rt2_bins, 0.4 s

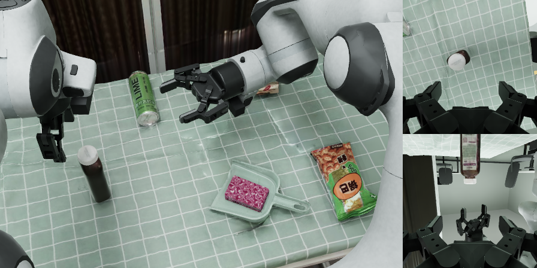R 521 -10 206, -32 95 1, -95 -32 0, 85. L 432 205 258, 0 -1 -100, -98 19 0, 85. Camera -145 49 1019, 58 -10 -81, -18 -98 0

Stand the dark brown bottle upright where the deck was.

1 128 128 128 128 128 128 0 128 128 128 128 128 128 0
